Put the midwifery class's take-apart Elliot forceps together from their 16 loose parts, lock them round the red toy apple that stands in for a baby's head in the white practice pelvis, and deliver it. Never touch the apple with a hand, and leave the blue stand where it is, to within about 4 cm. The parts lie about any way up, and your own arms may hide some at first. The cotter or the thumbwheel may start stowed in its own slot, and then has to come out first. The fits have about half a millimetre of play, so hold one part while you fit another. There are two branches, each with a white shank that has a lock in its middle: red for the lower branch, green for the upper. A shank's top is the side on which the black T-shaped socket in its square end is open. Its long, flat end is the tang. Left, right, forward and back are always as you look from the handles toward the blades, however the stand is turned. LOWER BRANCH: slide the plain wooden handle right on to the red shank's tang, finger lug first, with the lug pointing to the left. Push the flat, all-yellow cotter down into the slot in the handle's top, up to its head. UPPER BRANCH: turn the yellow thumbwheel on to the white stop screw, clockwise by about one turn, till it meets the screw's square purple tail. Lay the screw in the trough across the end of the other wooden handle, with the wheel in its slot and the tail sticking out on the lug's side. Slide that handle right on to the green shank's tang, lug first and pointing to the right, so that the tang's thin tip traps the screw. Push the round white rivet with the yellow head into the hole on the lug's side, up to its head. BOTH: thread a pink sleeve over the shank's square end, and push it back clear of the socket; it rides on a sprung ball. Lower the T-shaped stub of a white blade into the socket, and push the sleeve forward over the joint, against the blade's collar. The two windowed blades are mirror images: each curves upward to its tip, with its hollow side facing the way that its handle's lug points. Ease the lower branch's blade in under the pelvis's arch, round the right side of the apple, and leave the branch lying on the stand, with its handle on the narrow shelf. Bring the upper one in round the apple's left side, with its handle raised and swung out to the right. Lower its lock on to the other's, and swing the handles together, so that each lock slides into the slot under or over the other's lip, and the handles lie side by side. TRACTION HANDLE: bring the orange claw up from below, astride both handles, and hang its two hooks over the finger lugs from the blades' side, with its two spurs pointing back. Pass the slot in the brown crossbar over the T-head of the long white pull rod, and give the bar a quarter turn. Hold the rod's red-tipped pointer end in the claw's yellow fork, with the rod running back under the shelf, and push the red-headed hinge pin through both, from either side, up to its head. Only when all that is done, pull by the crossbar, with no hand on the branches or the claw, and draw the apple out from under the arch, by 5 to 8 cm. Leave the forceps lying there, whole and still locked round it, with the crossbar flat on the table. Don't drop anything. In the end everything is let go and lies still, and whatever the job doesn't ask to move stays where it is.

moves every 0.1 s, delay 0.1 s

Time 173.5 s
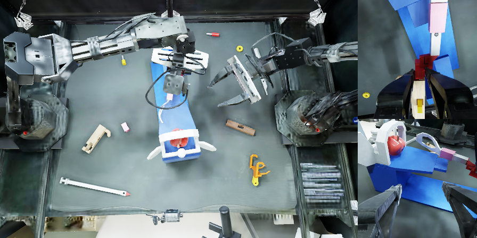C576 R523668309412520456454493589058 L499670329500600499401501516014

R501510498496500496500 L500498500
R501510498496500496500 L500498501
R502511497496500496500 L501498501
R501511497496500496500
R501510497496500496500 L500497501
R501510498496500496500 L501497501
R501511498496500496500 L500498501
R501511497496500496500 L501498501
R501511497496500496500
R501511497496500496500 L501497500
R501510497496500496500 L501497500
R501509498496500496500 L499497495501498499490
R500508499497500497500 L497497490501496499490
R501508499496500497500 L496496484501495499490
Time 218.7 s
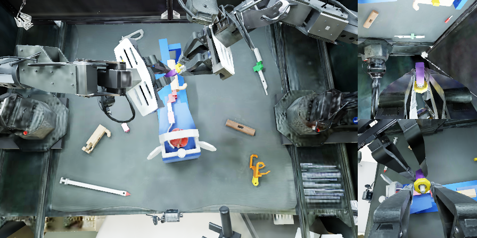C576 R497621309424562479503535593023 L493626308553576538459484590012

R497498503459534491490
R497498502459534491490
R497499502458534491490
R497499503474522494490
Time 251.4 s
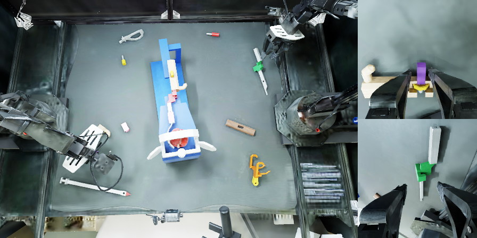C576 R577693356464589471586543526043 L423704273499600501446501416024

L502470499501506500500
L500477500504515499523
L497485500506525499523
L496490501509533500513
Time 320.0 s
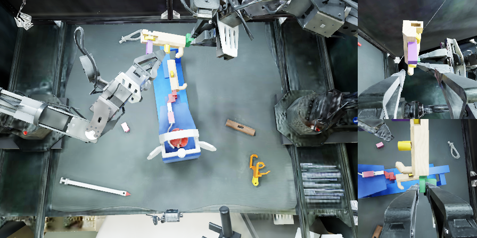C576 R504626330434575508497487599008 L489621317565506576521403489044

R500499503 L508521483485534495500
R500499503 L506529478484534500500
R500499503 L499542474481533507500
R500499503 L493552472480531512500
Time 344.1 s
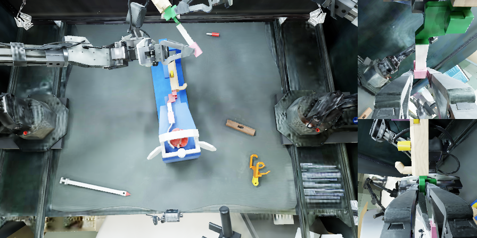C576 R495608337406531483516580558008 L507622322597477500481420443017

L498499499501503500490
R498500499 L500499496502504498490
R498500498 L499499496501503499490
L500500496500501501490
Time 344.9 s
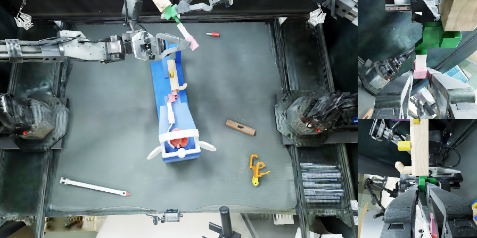C576 R495607337406531484516580558008 L506621325597477499480421442017

L501500495
R499501498 L501500495
R499501499 L501500495
L502501494
L502501494
L502501495
L501500495
L502501495
L502501495
L501502495
L501500495
L501501496
L501500495
L501501496
L502501495
L501501496
L501501497
L501500497
L501500498
L501500497
L501501497
L501501498
L501501498
L501501497
L501501497
L501501498
L501500497
hold
L501501498
L501501498
hold
L499499501
L496497504
L494495506
L492494510
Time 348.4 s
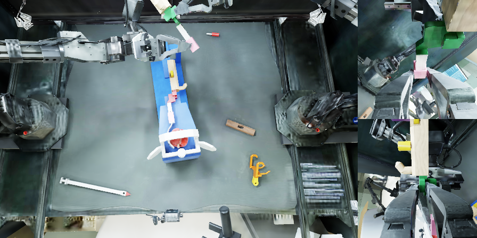C576 R494607336406530483515580558008 L506621324597477498480420443017

L490492514501499499490
L489491515
L489489516
L488488518501498497490
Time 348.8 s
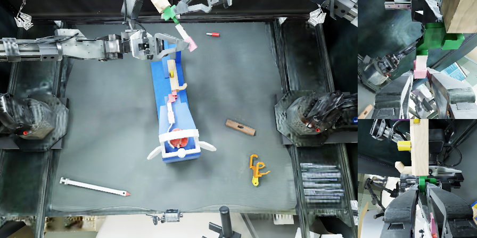C576 R494607336406530484515580558008 L504621324598478496480420444017

L487487519501498497490
L486485522500497497490
L488485522500496497490
L489486522500496496490
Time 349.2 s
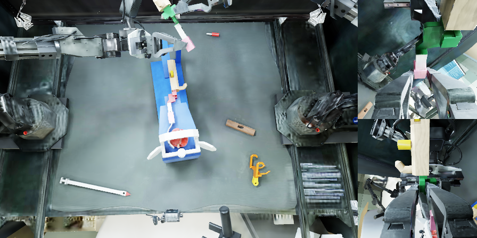C576 R494607337406530484515580558008 L503621324598479493479420444017

R501501499 L490486522500495496490
L490486521500495496490
R501502499 L491486522500495497490
R501502499 L491486522500495497490
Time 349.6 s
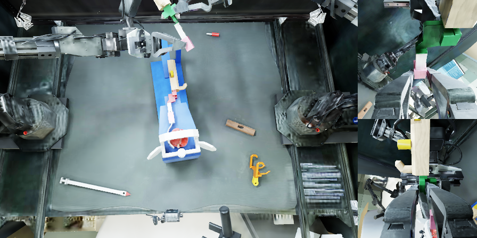C576 R494607337406530484515580558008 L503621324597479493478420444017

R501502499 L491486521500495496490
R501502499 L491486522500495496490
R501502499 L491486522500495496490
R501502499 L491487522500495496490
R501502498 L491486522500495496490
R501502499 L491486522500495497490
R501502499 L491486521500495497490
R501503499 L492486522501495497490
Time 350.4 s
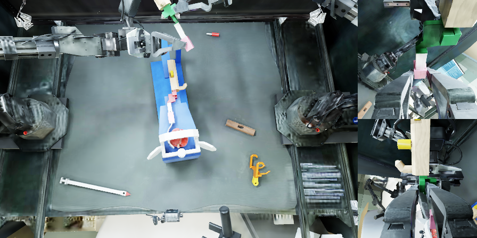C576 R494607337406530484515580558008 L503621324597479492478420444017

R501502499 L491487522501495496490
R501502499 L500500500500500500490
R501502499 L500500500
R501503498 L499500502
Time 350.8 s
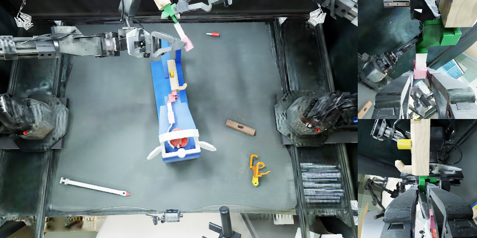C576 R494607337406530484515580558008 L503621324597479492478420444017

R501502499 L499499503
L499499504
R501502499 L499499504
L499499504
L499499504
L499499504
L499499504
R500502499 L499499504
L499499503
R501502499 L499499502
R501502500 L499499502
R501502500 L499499502
R501502500 L500499503
R501502500 L499499503
R501502500 L499499503
L500499503
R501502500
R501502499 L499500502
R501502500 L499500502
R501502500 L500499503
R501502500 L500498504500500501490
R501502500 L500496506499500502490
R501502499 L499495507
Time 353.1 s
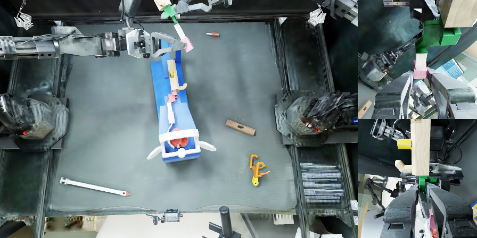C576 R494607337406531484516580558008 L503621324598480491478419445017

L498492509
L497490510
R500499498 L497489511
R500499498 L497489512
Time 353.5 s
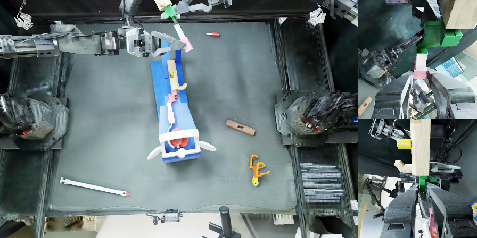C576 R494608337406531484516580558008 L502622324598481490479418446017

R500499498 L498488511501497499490
R500499498 L498488511501497498490
L498489511500497498490
L498490510500497498490
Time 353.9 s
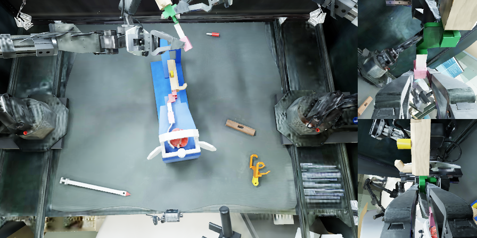C576 R494607337406530484516580558008 L502621325598482490479418446017

L498490509
R500500498 L498490508
L499491508
R499501498 L498490509
L498490508
L498490508
L499490508
R500500498 L498490508
L498490508
L499491508
L499491508
L499492509502500500490
L498492509503502501490
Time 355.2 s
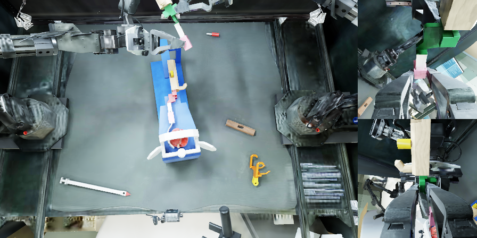C576 R495607337406530484516580558008 L502621325598482490479419446017

L498493510504503502490
L499495510504504502490
L499495510503503501490
L500495511503502500490
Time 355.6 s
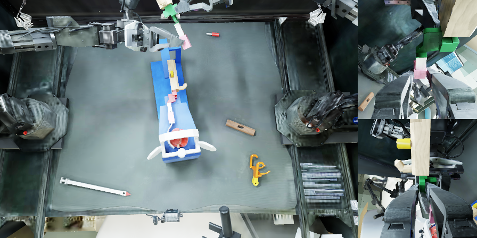C576 R495607337406530484515580558008 L501621325597486483478420444017

R499502500 L501496512501498498490
R499502500 L501496513500496495490
R498503500 L501496513499495495490
R498503501 L502499509498495496490
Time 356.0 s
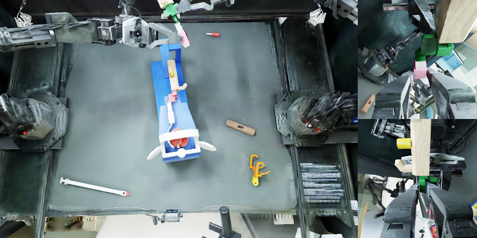C576 R495606337406530484515580559008 L500618328597482485476422442017

R498502501 L503503504498498501490
R498502501 L503504501498501505490
R498502501 L503505500499502507490
R498500500 L503503500500502508490
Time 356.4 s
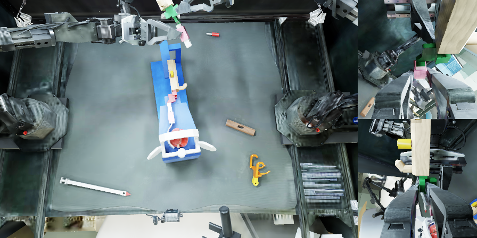C576 R495608337406531484516579559008 L500619330598483486478420444017

R498499500 L503501500500501504490
R498499500 L502501500501499501490
R498499500 L502500500500498498490
R498499500 L502500500499497496490
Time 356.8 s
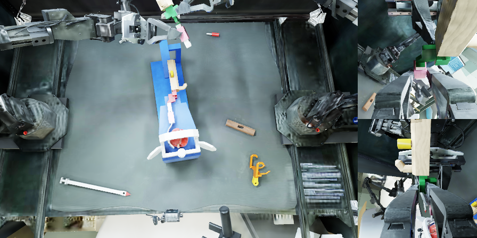C576 R495608337406531484516579559008 L500619330598486486480420443017

R498499500 L502501498499498497490
R498499499 L503502498
R498499500 L503504497
R498500500 L503504497
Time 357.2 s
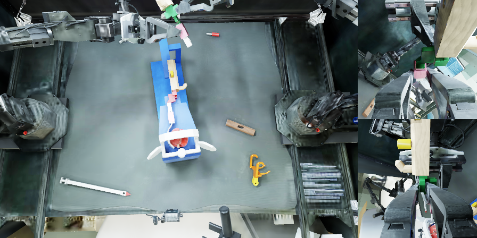C576 R495607337406531484516579559008 L500618331598482488479421443017

R498500501 L503504497
L503504497
L503504497
L503504497
R498500499 L503505497
R498500501 L503505497
L503504497
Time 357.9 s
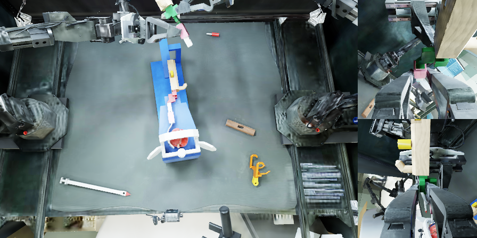C576 R495607337406531484516579559008 L500618331598482489479420443017

L502504496
L502504497
L502504497
L502504497
L502503497
L502504497
L502503497
R499498499 L502503497
R499498499 L502503497
L502503497500500501516
R500498499 L502503497500500501516
R500499499 L501503497501501500513
R503497503 L500503499
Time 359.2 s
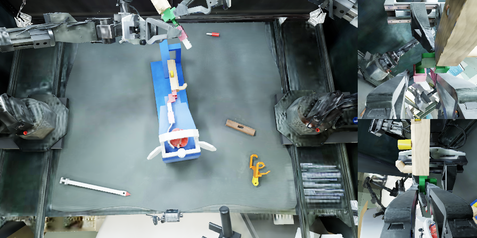C576 R494608335407531482515580558008 L500618330598482488478420444032

R503497505 L500503500
R503497505 L500503501
R504496504 L500503502
R504496505 L500503502
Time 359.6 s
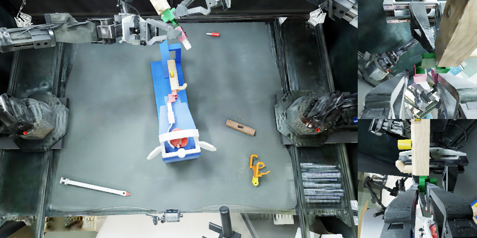C576 R494608335407531482515580558008 L501618330598482488478420444032

R504496504 L500502501
R504497505 L500502501
R504496504
R504496505 L490502503
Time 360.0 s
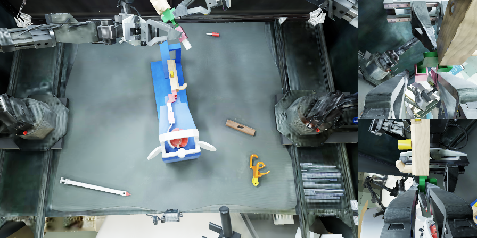C576 R494608335407531482515580558008 L501619330598482488478421443032

R504496504 L480504504
R504496504 L468502508
R504496504 L461497510499498500500
R504496505 L454499519494494504513
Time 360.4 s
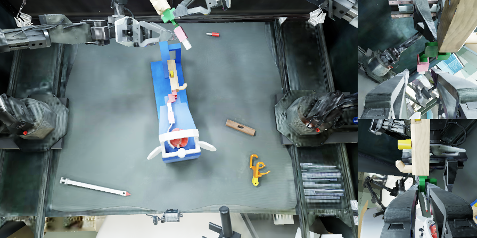C576 R494608335407531482515580558008 L494621330598483487479420443032

R504496505 L450503525489490508513
R504496504 L459510537482483511507
R504496504 L469516546478477514500
R504496504 L478520550475474513500
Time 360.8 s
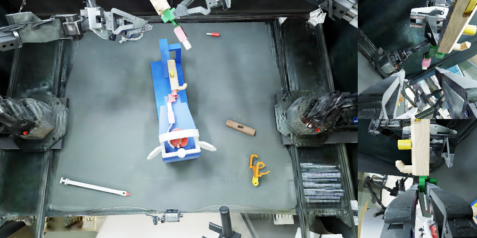C576 R494608335407531482515580558008 L479622340600491504494410456044

R504496505 L481520553475472512500
R504496505 L479520555474471509500
R503497505 L478519556474470508500
R504496504 L476518555475469506500
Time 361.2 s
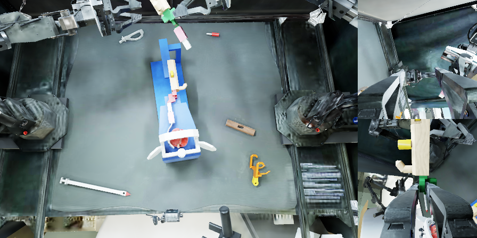C576 R494608335407531482515580558008 L472631357593511535516402489044

R504496504 L474517554476469505500
R504496504 L472519549475469504500
R504496504 L470522547475469503500
R504496504 L469527542474469503500
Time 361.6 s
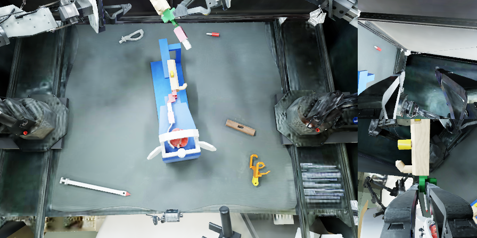C576 R494608335407531482516580558008 L463638374574531560518405526044

R504496504 L468528538474469503500
R503496504 L468531531473470504500
R503497503 L468533527472471503500
R502497502 L470534519471472503500
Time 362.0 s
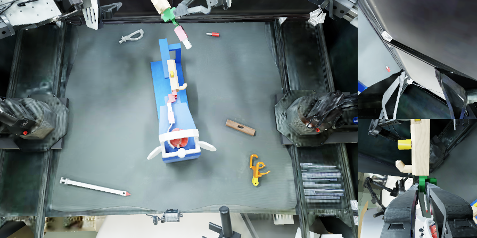C576 R494608336406531483516580558008 L452648385549554568505420560044

R502498502 L471535514471472502500
R502498502 L475536507470473502500
R502498501 L477536503469474502500
R501498501 L482537498467476501500
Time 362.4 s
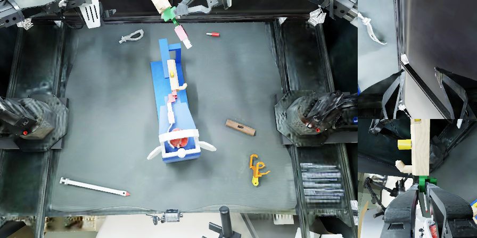C576 R494608336406531483516580558008 L442663388525581553480451585044

R501498502 L486538495466477501500
R501498502 L493540493465479499500
R501498502 L498541492465480497500
R501498501 L502545495471484495500
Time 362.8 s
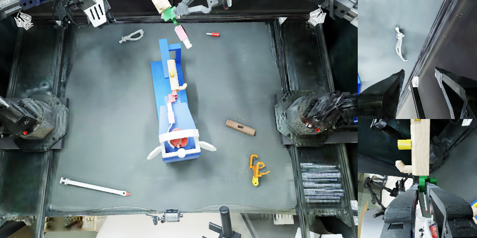C576 R494608336406531483516580558008 L440676386517595525460484590044

R501498502 L504548498477487495500
R501498501 L505540500487492497500
R501498501 L503532500494496499500
R501498501 L502517500498498499500
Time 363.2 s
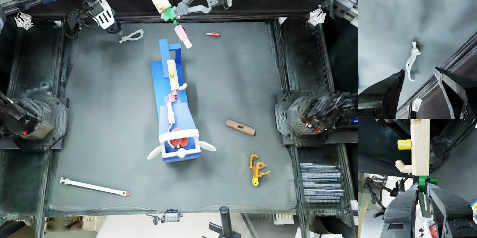C576 R494608336406531483516580558008 L442693385521598504449508586044

R501498501 L499508499
R501498501 L497504497
R501498501 L496503497
L496502497
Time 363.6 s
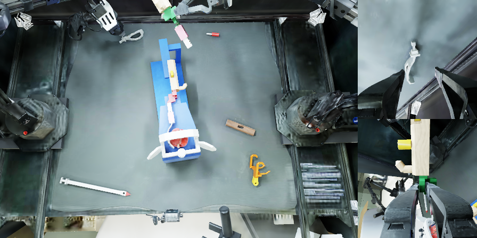C576 R494608336406531483516580558008 L442694386522598504449508586044

L496502497
L495502497
L496502497
L496502497
L496502497
L496502497
L496502497
L496502497
L496502497
L497501498
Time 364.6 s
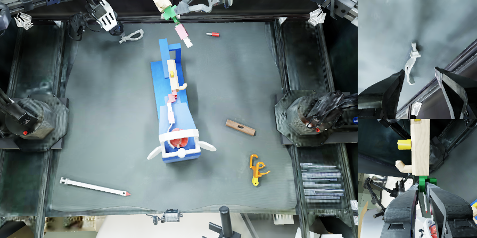C576 R494608336406531483516580558008 L442695385521598503449508586044

L498500499
hold
hold
hold
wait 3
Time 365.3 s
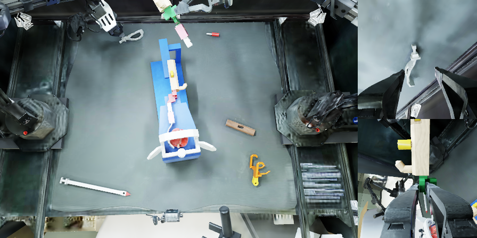C576 R494608336406531483516580558008 L441695385521598503448509585044

hold
L503506499500500500495
L505513498500501500495
L505518497
L505519497
L506517497
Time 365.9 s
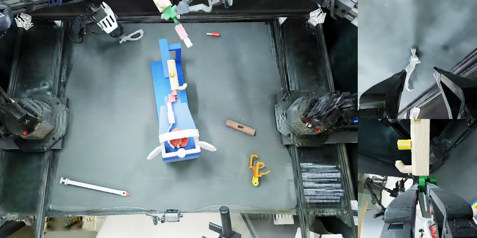C576 R494608336406531483516580558008 L442699385521598503447509584040

L506515496
L506515496
L506514496
L505511496
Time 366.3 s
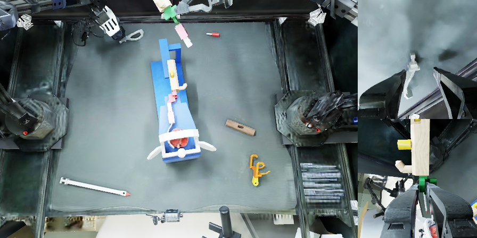C576 R494608336406531483516580558008 L442703385521598503446509584040

L504506496
L504504496
L504503496
L504503496
L504503496
L504503496
L504503496
L504503497
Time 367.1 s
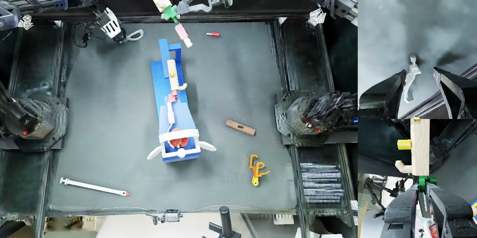C576 R494608336406531483516580558008 L443704385521598503447509584040

L502502499
hold
hold
hold
L500500500500501499461
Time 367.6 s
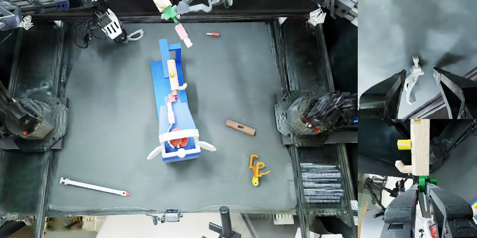C576 R494608336406531483516580558008 L443705384521598502448509585040

L500499500500501499461
L499500500500500500475
L499500500500499500483
L498500501500499500483
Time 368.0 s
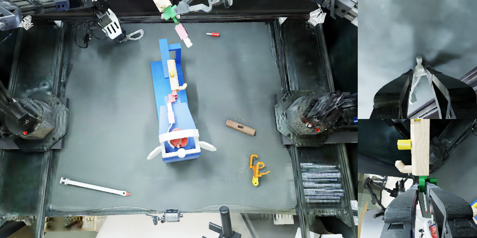C576 R494608336406531483516580558008 L444705384522598502449509586019

L499500500500499500483
hold
hold
hold
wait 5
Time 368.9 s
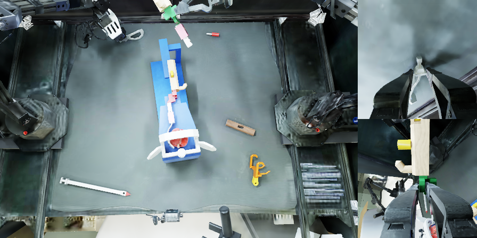C576 R494608336406531483516580558008 L444705384522598503449509585019

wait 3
R501503501494502497493 L499489500
R502506502489504494493 L500479501
R503511505482508491493 L501464500
R504515507478510489493 L504453501
R504517510474513487493 L509441492501502496490
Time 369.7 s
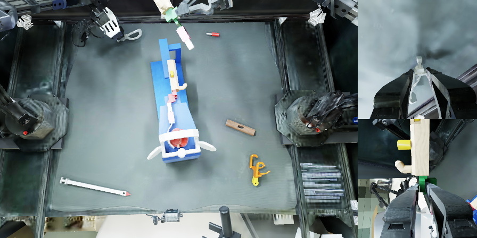C576 R495610337408535484526587543008 L442699382520598500448511585018

R505520512472515485493 L512436480499503494490
R505520513472517485493 L515435465497504492490
R506521513473519485493 L516438456495505491490
R505520512475518486493 L514443453495506491490
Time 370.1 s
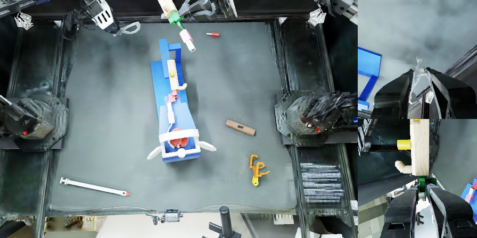C576 R497616340413547487548588497008 L446677372527596495452518586018

R505520512477518487493 L511451451494506492490
R504516511482515489493 L508459458494505494490
R504514510485513491493 L506465466495505495490
R502509507492508495493 L504479480497503497490
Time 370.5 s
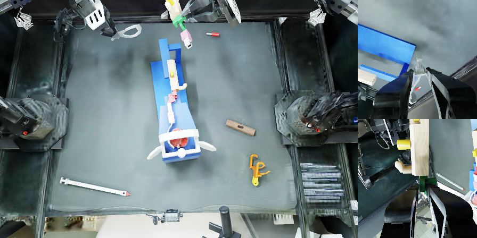C576 R499620342417555490556577469008 L448664359533594488458526587018

R500506505497503497493 L504488491
R499504504 L505494497
R499505503 L505496499
R500504503 L505495499
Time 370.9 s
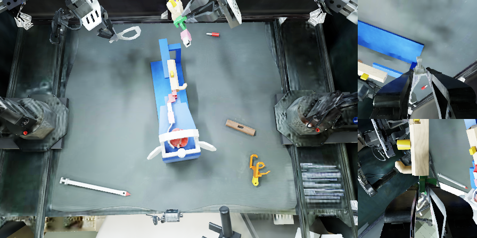C576 R499621343419557491556574463008 L449661355534593486460528587018

R500504503 L504496499
R500504503 L504496500
R499504503 L505495500
R499504503 L504496499
R499504503 L504496499
R500504503 L505495500
R499504503 L505496500
R499504503 L505495500
R499504503 L507486495505502496490
R500504503 L508475490510503494490
R500504503 L514464482516506490490
R499503503 L519458479520509486490
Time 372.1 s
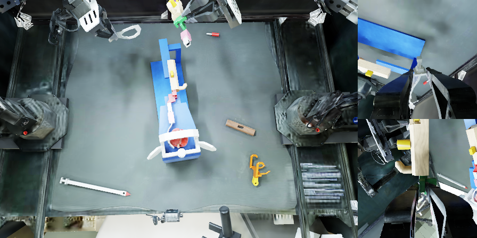C576 R499621343419558491557574463008 L450655352538592494463521591018

R499504503 L529453477524511481490
R499504503 L536452475526513478490
R499504503 L542451475526514475490
R499504503 L544452475526514473490
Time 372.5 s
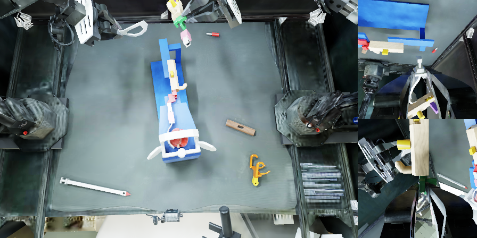C576 R499621343419558491557574463008 L461638344560579514479499598018

R500503503 L546451475525513472490
R500503502 L546450474524512472490
R500501502 L545448472524511470490
R500501502 L543447471524510469490
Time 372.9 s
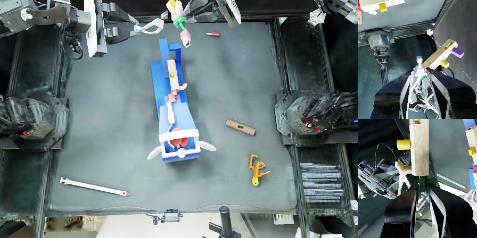C576 R499622343419558491557573463008 L477622336584549523489474596018

R500501502 L540447470524508469490
L537447470524506468490
L535452471524503468490
R500502501 L533457472524500468490
